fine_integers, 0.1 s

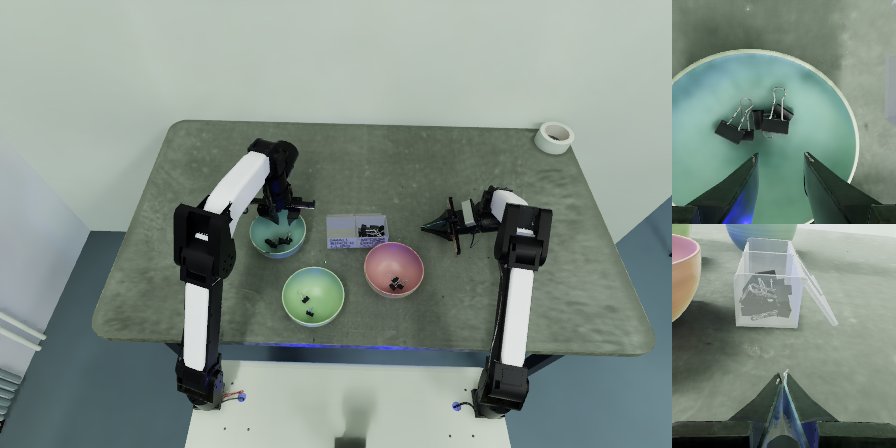R 444 -209 27, 1 97 -25, 100 1 7, 0. L 402 173 100, 0 -4 -100, -8 -100 4, 27. Camera -162 34 922, 56 0 -83, 2 -100 1
44418,-20855,2659,-13599,-14446,-11308,0,40188,17284,9979,31029,-1262,-44,2686

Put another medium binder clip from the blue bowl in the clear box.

44422,-20860,2669,-13593,-14451,-11302,0,39924,17794,10075,30911,-1778,-266,2534
